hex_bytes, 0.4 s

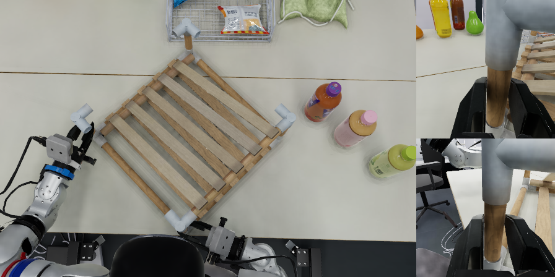R -52 853 36, -93 8 36, 36 1 93, 18. L -278 859 269, 35 10 93, 94 0 -35, 18. Camera 947, 0 96 26, 100 0 0

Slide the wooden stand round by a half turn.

7DE94A5FC71A804811EE97839604F666B81185FDBB
